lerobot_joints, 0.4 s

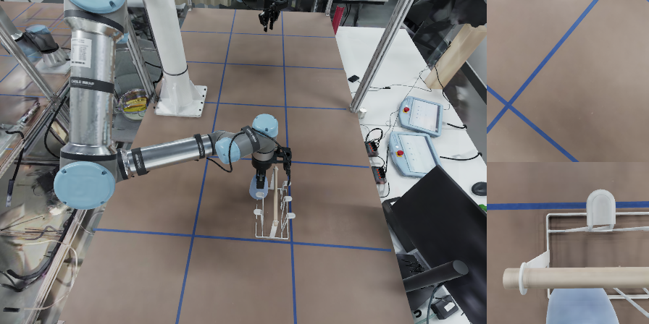R joints 66 -95 107 -79 129 32, 455 -610 155, 0 0 -100, -1 -100 0, 73. L joints -55 -116 -120 -66 -125 5, 474 314 287, 0 0 -100, -77 -63 0, 37. Camera 415 -1135 1006, -3 58 -81, 100 6 1
{"right_j1.pos": 65.6, "right_j2.pos": -95.1, "right_j3.pos": 107.3, "right_j4.pos": -79.3, "right_j5.pos": 129.1, "right_j6.pos": 31.7, "right_grip.pos": 83, "left_j1.pos": -54.6, "left_j2.pos": -116.5, "left_j3.pos": -119.8, "left_j4.pos": -65.9, "left_j5.pos": -125.4, "left_j6.pos": 4.8, "left_grip.pos": 42}

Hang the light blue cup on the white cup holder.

{"right_j1.pos": 68.7, "right_j2.pos": -95.1, "right_j3.pos": 112.0, "right_j4.pos": -86.4, "right_j5.pos": 130.3, "right_j6.pos": 28.1, "right_grip.pos": 84, "left_j1.pos": -54.6, "left_j2.pos": -116.5, "left_j3.pos": -119.8, "left_j4.pos": -65.9, "left_j5.pos": -125.4, "left_j6.pos": 4.8, "left_grip.pos": 43}
